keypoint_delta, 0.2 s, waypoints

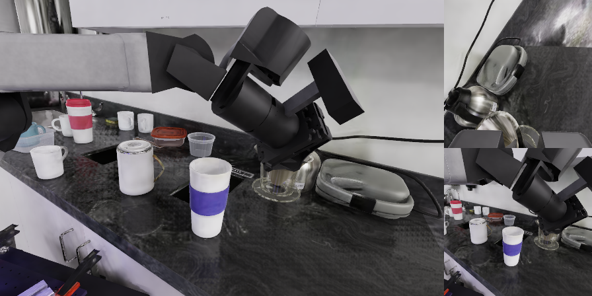R 135 146 347, 80 47 36, 5 55 -83, 7. Camera 348, 3 34 94, 100 -8 0

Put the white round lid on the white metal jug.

R465443506509478502511470514
